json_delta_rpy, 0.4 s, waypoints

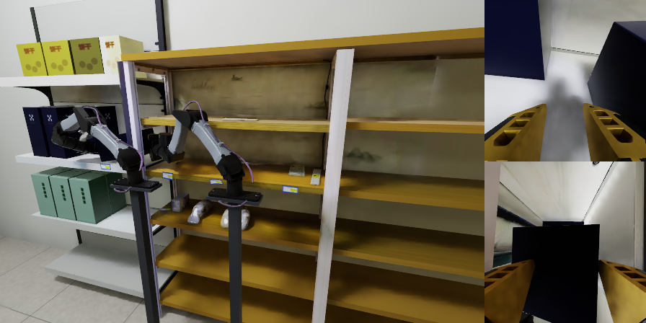R 269 338 96, 49 87 7, 4 6 -100, 84. L 249 699 53, 89 -14 -44, -6 -98 19, 45. Camera -828 -508 359, 92 28 -26, 28 -96 0

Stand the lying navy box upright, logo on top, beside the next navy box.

{"right": {"position": {"x": -7.5, "y": 5.9, "z": 43.4}, "rotation": {"roll": 8.0, "pitch": -3.5, "yaw": 1.6}, "grip": 0.90}, "left": {"position": {"x": -60.2, "y": -4.5, "z": 33.0}, "rotation": {"roll": -5.3, "pitch": -2.9, "yaw": 5.8}, "grip": 0.58}}
